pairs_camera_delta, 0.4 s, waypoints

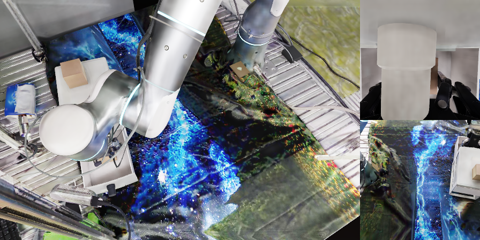R -254 109 883, -11 22 97, 95 -27 17, 57. Camera 895, 3 -45 -89

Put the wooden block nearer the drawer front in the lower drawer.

position x=+1 y=+0 z=-2 grip=-40
